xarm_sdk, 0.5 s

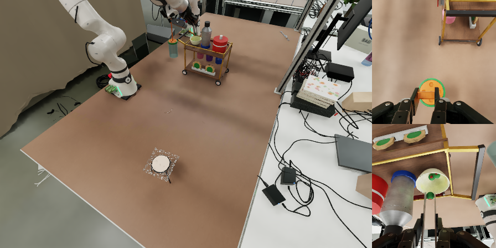R 317 -95 368, 9 70 -71, -99 16 2, 28. L 41 50 294, 42 3 -91, 5 -100 0, 27. Camera 825 -1088 780, -30 52 -80, 87 49 -1
right.set_servo_cartesian([317.2, -94.8, 368.5, 178.0, 44.9, -100.5])
right.set_gripper_position(272)
left.set_servo_cartesian([41.1, 50.1, 293.8, -179.7, -25.1, 2.9])
left.set_gripper_position(259)

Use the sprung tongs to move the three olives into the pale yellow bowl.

right.set_servo_cartesian([316.4, -95.2, 342.7, 177.9, 45.1, -100.5])
right.set_gripper_position(259)
left.set_servo_cartesian([41.2, 50.2, 293.6, -179.7, -25.1, 2.9])
left.set_gripper_position(0)
